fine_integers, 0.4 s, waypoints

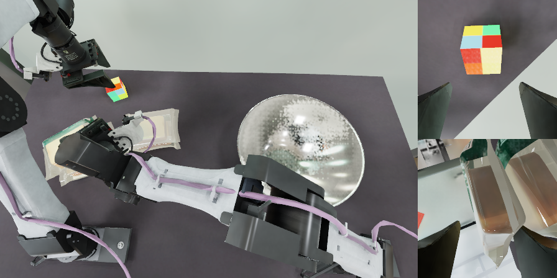R 216 342 108, 56 71 -41, -33 -27 -91, 62. L 453 333 89, 2 -1 -100, 92 40 1, 82. Camera 55 0 561, 39 4 -92, 4 -100 -2
21598,34195,10781,-18745,7461,-3721,6182,45315,33275,8873,17120,26102,-33,8174

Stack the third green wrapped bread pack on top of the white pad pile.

18367,31017,12622,-19443,7794,-3387,6274,45265,33220,8918,17104,26105,-57,8201
